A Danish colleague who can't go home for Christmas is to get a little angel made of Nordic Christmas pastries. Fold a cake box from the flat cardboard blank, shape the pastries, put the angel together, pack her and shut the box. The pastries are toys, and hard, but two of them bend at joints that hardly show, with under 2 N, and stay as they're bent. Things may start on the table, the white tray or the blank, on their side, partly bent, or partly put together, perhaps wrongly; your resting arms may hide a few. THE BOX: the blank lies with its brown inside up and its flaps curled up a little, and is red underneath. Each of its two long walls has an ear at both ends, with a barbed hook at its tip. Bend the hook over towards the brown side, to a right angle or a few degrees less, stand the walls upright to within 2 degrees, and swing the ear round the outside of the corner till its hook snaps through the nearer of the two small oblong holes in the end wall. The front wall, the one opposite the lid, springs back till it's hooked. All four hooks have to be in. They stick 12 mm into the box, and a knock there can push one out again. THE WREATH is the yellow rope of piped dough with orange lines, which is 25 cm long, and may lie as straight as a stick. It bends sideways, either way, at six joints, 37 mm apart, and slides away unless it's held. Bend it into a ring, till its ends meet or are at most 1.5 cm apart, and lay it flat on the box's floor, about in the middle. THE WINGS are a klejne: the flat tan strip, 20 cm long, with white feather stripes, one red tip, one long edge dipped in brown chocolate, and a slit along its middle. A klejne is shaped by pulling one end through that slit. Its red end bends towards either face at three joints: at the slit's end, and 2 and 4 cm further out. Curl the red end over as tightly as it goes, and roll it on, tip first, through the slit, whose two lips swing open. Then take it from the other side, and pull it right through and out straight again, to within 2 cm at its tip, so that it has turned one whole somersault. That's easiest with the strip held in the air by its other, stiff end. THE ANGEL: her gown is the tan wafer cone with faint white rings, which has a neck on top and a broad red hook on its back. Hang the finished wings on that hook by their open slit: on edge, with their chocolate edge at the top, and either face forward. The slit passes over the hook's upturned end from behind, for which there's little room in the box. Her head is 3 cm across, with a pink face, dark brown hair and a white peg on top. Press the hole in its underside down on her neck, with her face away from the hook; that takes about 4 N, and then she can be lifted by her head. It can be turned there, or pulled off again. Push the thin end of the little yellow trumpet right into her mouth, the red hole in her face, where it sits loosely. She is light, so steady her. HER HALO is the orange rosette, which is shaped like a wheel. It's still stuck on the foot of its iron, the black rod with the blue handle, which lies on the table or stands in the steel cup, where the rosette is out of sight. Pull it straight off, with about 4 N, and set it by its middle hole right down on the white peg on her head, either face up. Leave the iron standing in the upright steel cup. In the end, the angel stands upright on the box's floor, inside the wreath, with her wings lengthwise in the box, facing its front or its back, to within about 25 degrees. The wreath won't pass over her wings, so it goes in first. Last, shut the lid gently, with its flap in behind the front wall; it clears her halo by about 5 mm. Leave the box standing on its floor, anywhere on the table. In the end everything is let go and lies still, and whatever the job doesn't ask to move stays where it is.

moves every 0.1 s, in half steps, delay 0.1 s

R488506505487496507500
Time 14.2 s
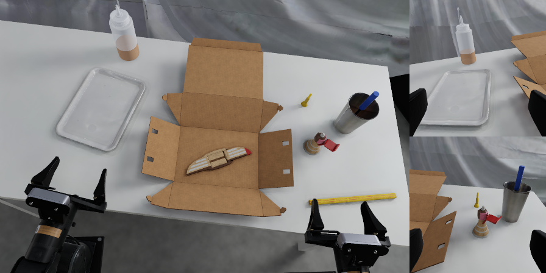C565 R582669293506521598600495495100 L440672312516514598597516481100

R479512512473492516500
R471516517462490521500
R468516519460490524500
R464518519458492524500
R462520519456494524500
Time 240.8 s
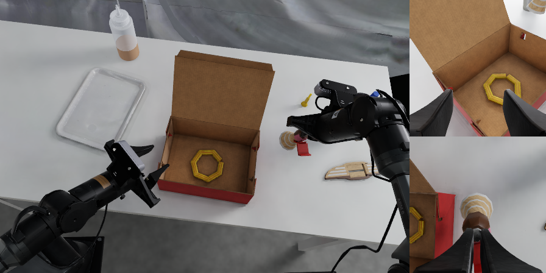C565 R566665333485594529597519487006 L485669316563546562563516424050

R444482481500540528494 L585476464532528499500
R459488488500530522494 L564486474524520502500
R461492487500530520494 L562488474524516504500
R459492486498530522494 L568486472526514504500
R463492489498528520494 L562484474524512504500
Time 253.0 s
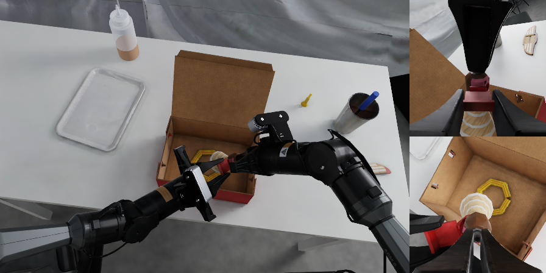C565 R528663315453584528585536538006 L520665310578528557542544421027

R498500496525454488494
R498500496527452486494
R498502496527452486494
R498502496525452486494
R498502496525454486494
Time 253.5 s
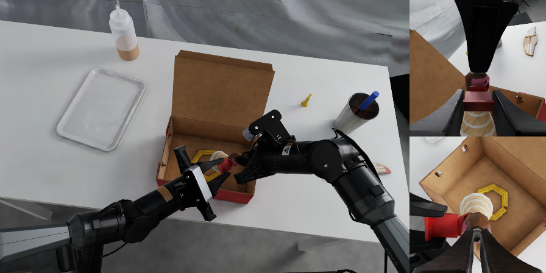C565 R528662314451583527571520567006 L520664310578527557542544421027

R496502496523454488494
R496502498523456488495
R496502498523456488495
R496504498523454488495
R496504498525452486495
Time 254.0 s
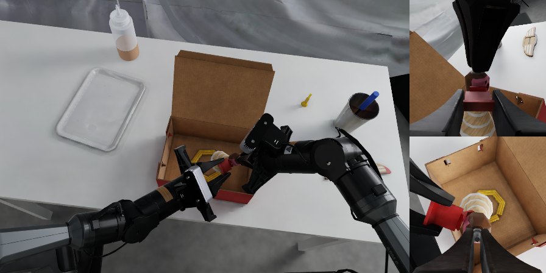C565 R528662314450582526551504586006 L520664310578527557542544421027

R496504498525452486495
R496504498525452486494
R494504499525450486494
R494506499525450486494
R496506498525452486494
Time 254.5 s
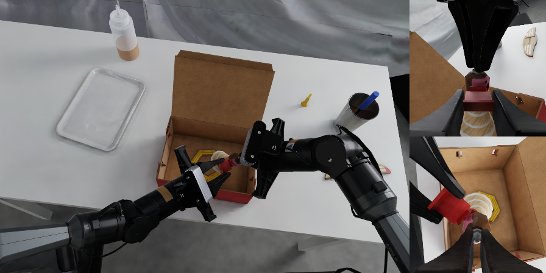C565 R528662314449583524526488596006 L520664310578527557542544421027

R496506498523452486494
R496504500523454486494
R496504500521456488494
R496504500521456488495
R496504500523456488495
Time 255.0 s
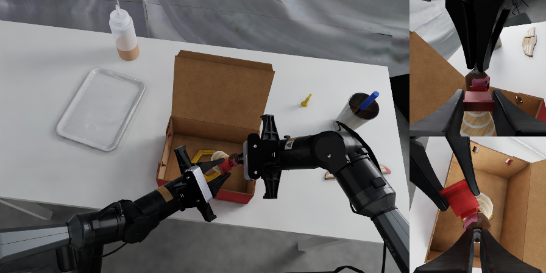C565 R528662314450584522494471596006 L520664310578527556542544421027

R496504498523454486495
R496504498525452486495
R496504498525452486495
R496504498525452486494
R496504498525452486494
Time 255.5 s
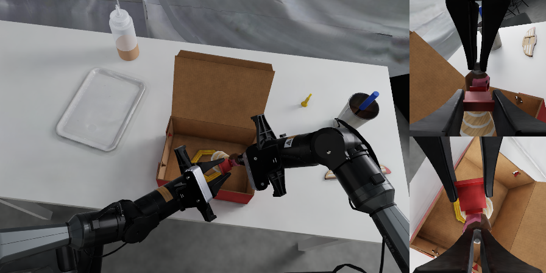C565 R528662313450584520464459584006 L520664310578527556542544421027

R496504498517466490494
R496504498509480493494
R496504498504490496494
R496504498502494498494
R496504500
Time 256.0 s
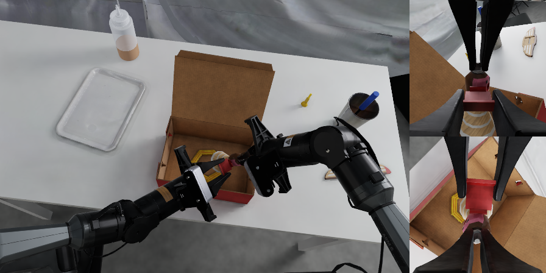C565 R528662313451585520452454575006 L520664310578527556542544421027

R496504500
R496504498
R496504498
R496504500
R496504500
R496504498
R496504500
R496504500
R496504498498498498540
R496504498498498498540
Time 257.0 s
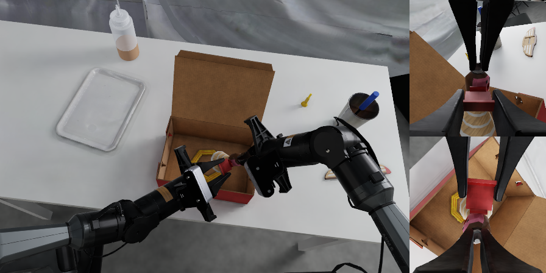C565 R528662313451585520451454574011 L520664310578527556542544421027

R496504502498500498530
R501506506498504500510
R501506508
R501506508
R501506508
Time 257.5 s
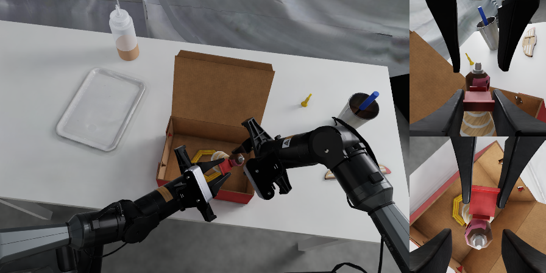C565 R527662312451585518448455572045 L520664310578527556542544421027

R501508508
R501506508498506500500
R501506508
R501508508498506500500
R500504504492520503500 L498500500498508500500
R502502502487532507500 L496500500498516498500
R502502500481544510500 L494500501496522498500
R502500502481548512500 L492498497496524496500
R500498502483550512500 L492496497496526496500
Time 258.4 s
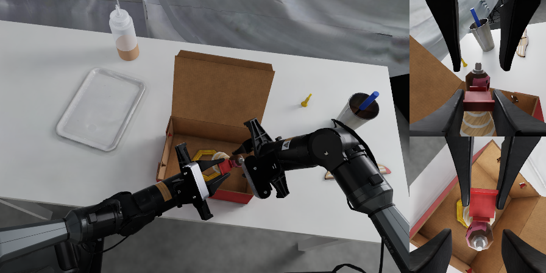C565 R527662311450585518458459581045 L520665310582528549536542416027

R500500504485552513500 L492496495496526496500
R502500504485552513500 L492494495498526496500
R502502504485552513500 L495490492497526494500
R502502504487552511500 L495490492495528492500
R502502504487552513500 L497492494495528494500
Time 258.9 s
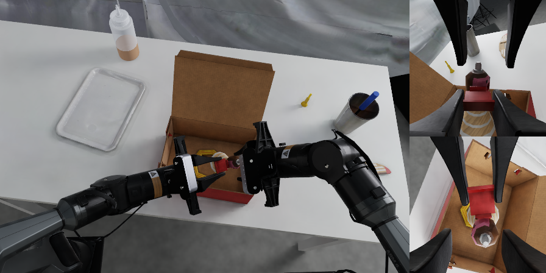C565 R526662309450584522487467594045 L518665311589528535523539411027

R503500506489552513500 L497494494495528494500
R503500506489552513500 L500492496495528494500
R503500506489552513500 L500492496495528494500
R503498506491552515500 L498492496495526494500
R503498508491552515500 L498492496495526494500
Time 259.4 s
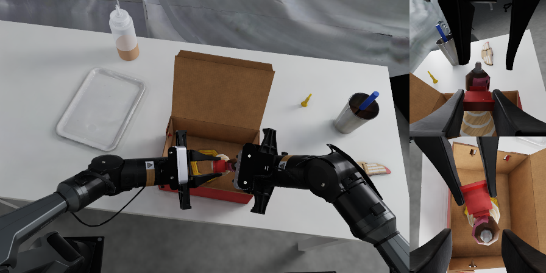C565 R525662308452583530519477595045 L517665310595527517507535407027

R503498508493552515500 L498492498495526494500
R503498510497538510500 L498492500496518496500
R503496512501524508500 L500494498498510496500
R503494512503512506500 L500494500
R503496512504508504500 L500494502
